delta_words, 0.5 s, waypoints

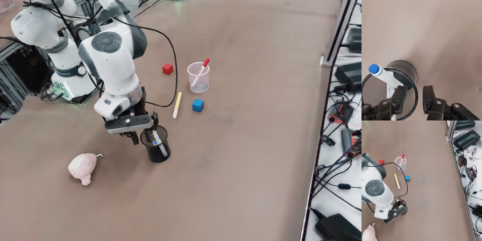R -202 656 529, 0 100 0, -99 0 -13, 25. Camera 744, -9 74 67, 99 12 0

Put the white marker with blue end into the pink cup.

R right 27 up 64 near 11 tipaway 12 ccw 5 tipleft 3 open 11
